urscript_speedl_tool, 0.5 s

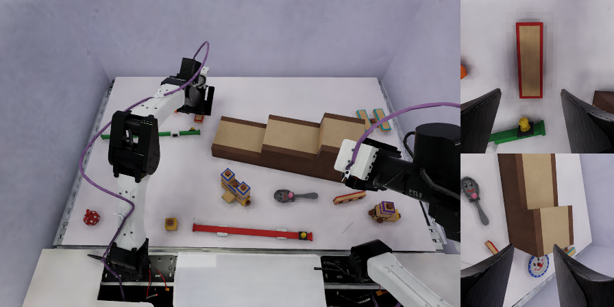R 260 531 293, -50 57 65, 29 -60 75, 45. L -134 789 646, 10 83 55, 98 0 -19, 70. Camera 836, -2 86 51, 100 2 0

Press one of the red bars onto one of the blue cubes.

speedl(in_tool([0.000, 0.000, 0.000, 0.00, 0.00, 0.00]), a=5) # right
rq_move(112) # right
speedl(in_tool([-0.001, 0.000, 0.002, 0.00, 0.00, 0.00]), a=5) # left
rq_move(39) # left
